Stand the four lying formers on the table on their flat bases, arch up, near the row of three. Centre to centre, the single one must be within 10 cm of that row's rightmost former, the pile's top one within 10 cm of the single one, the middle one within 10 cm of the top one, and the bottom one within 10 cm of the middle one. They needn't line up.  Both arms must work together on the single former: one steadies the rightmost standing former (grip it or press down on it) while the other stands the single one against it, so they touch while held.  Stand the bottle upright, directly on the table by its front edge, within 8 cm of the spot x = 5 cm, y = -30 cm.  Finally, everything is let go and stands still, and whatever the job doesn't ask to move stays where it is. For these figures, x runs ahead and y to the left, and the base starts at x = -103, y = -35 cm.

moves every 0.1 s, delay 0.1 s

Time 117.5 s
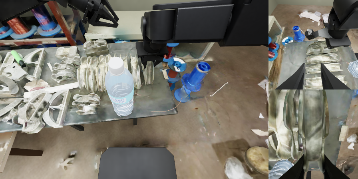C560 R516594329500600500599500512030e580523311 L487559349580560502502500400029e400521293

R501507505
R501510504
R502510504
R502509503
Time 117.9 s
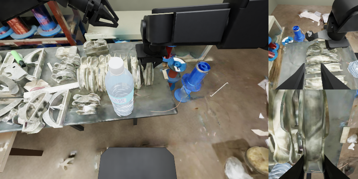C560 R515597329500600500599500512030e579524311 L487559349580560502502500400029e400521293

R502507504
R502504504
R502503504
R502502505
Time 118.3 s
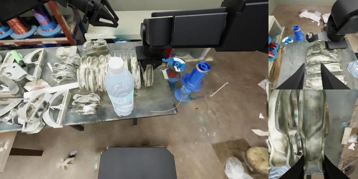C560 R515598329500600500599500512030e579526311 L487559349580560502502500400029e400521293

R502502505
R502502504
R502502504
R501501502
R501501502
hold
